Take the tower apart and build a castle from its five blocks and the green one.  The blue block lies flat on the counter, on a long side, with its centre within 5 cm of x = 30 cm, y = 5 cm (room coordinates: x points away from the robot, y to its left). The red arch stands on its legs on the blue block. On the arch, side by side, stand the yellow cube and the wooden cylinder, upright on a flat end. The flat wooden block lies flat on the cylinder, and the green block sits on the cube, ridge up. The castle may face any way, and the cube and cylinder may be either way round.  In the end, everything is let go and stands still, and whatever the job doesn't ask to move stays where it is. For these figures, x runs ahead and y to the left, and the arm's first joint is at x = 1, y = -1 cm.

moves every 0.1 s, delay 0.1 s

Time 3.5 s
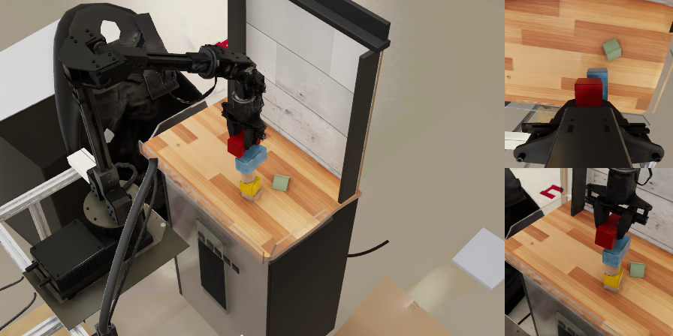C548 R498719462500600499424501566029

R450522547501491499490
R447532547500490500490
R451539541499491501490
R456543534498492501490
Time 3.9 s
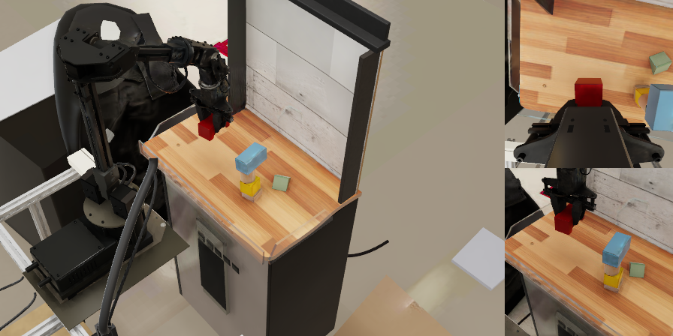C548 R481729480502600502419500559029

R471539520498494501490
R483534509498496501490
R491527503
R495520501
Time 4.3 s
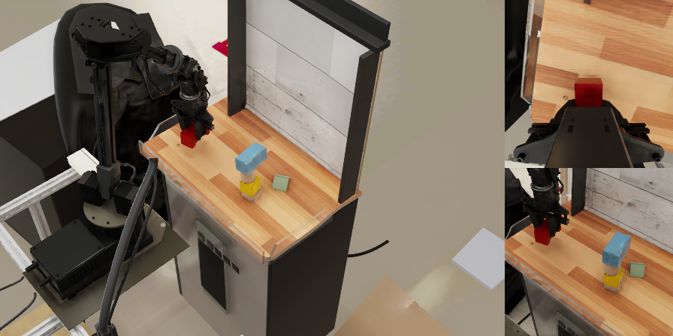C548 R474743485501600501417500555029

R497512501
R497507500
R497502501
R497501501
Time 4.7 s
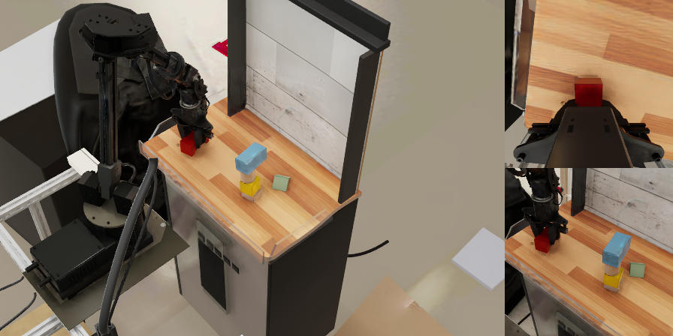C548 R474746485500600501417500555029

R497500501
R497499501
R497499502
R497500502
R499499501
hold
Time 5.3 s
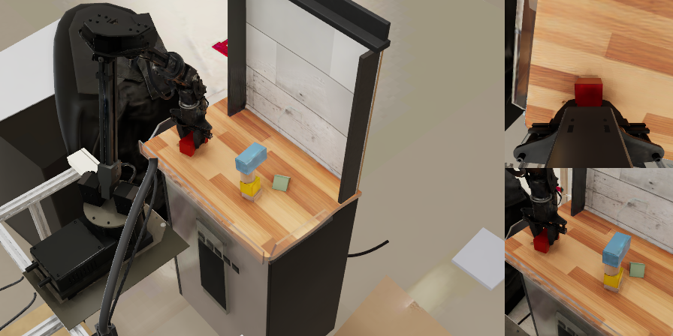C548 R473746485500600500417500555029

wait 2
R499502500
R498505500
R499505499
R499505499
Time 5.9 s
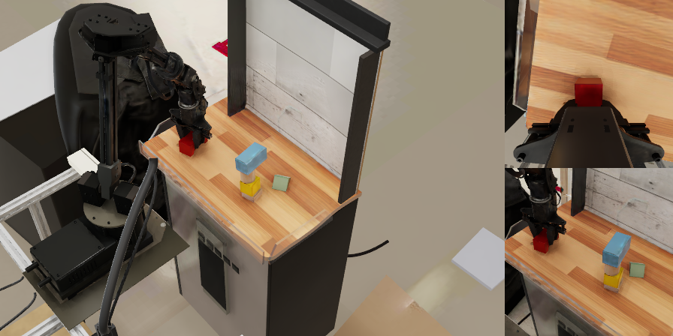C548 R473747485501600501417500555029

R500503499500500500517
R500502499500500500517
R500491499499500500512
R500480500
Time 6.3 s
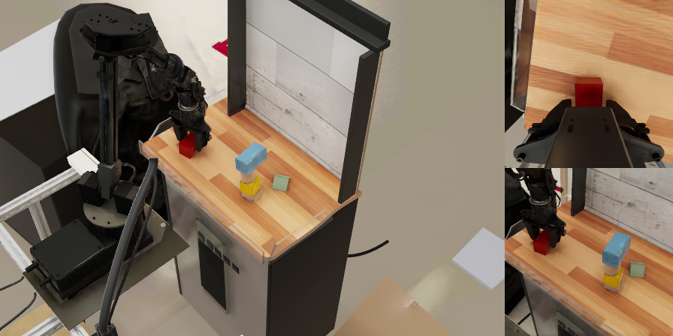C548 R473748485501600501417500556045

R504460497
R509443496
R523439486503500498500
R537442475503502498500
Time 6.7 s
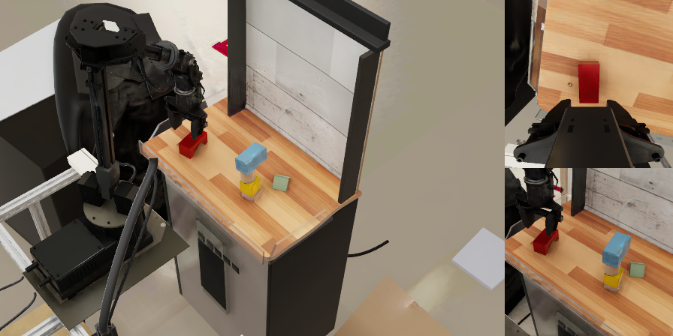C548 R473731482498600498417499555045

R550460463502504497500
R557476457502504497500
R554490453499505499500
R552495454499506499500
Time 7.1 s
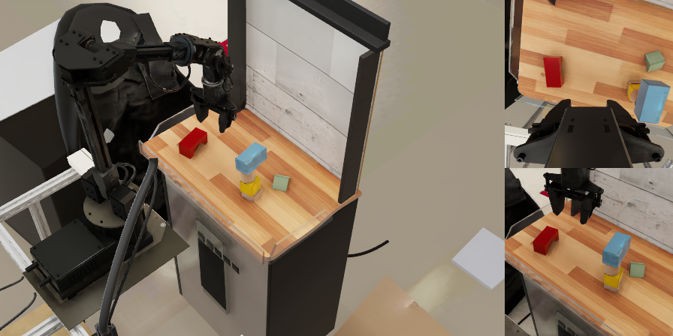C548 R491720468499600501417498556045

R541497463499505499500
R530498470498505499500
R516505482498502500500
R508510490
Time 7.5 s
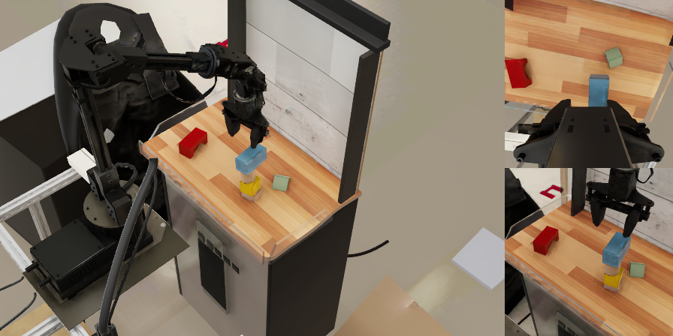C548 R502719459500600502421499561045

R504511494
R503509496
R502506495
R502503495
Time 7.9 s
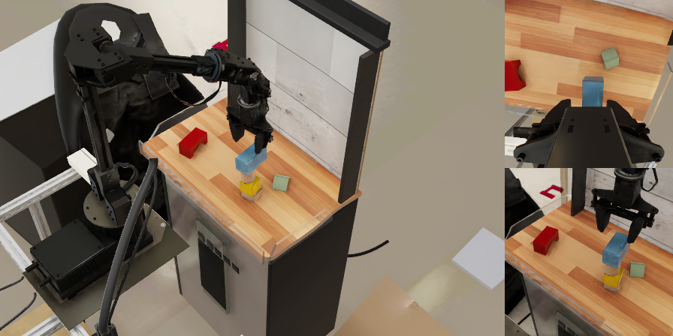C548 R503722459501600502421500561045

R502502496
R502502495
R502501495
R502501496
R502501497
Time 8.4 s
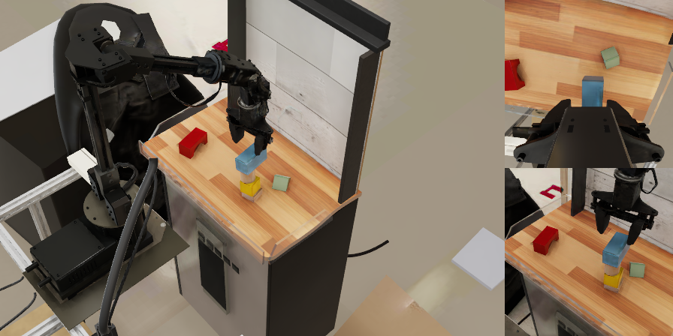C548 R503722458501600502420500561045

R502500497
hold
hold
hold
